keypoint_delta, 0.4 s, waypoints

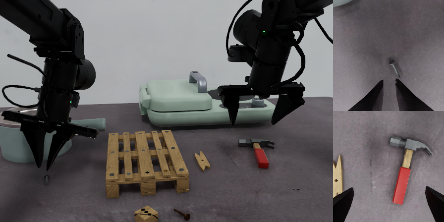R 182 221 632, -5 94 34, 99 1 13, 87. L -229 275 545, -21 96 -17, 98 21 -3, 14. Camera 315, 0 30 95, 100 0 0

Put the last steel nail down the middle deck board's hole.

R500500500496500499504500501 L501527501507501500498500500
